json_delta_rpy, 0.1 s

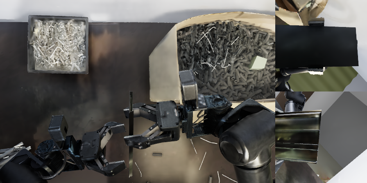R 268 12 280, -13 98 -13, 71 0 -71, 76. L 220 1 228, 17 -97 18, -71 0 70, 107. Camera 313 22 863, 6 -6 -100, -1 -100 6

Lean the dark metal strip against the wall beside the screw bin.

{"right": {"grip": 0.33}, "left": {"position": {"x": -1.3, "y": 0.8, "z": 0.3}, "rotation": {"roll": 0.0, "pitch": 0.0, "yaw": -0.3}}}
